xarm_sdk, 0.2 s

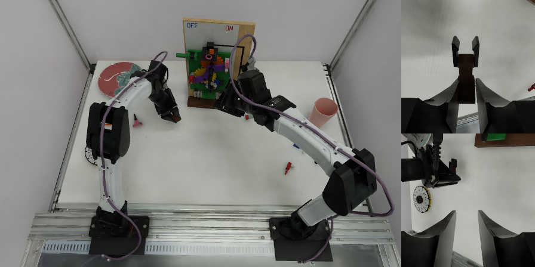R 354 -35 235, 65 46 -60, 4 -81 -58, 34. L 405 133 76, 17 -34 -93, 30 -88 37, 21. Camera -169 18 962, 49 2 -87, 1 -100 -1
right.set_servo_cartesian([353.6, -35.0, 234.6, -136.2, -33.2, -24.8])
right.set_gripper_position(314)
left.set_servo_cartesian([405.1, 132.6, 76.0, 158.0, -2.6, 19.7])
left.set_gripper_position(201)

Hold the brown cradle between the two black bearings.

right.set_servo_cartesian([353.9, -34.6, 224.4, -137.6, -32.7, -24.4])
right.set_gripper_position(315)
left.set_servo_cartesian([401.1, 93.0, 115.0, 142.6, -16.0, 6.3])
left.set_gripper_position(0)
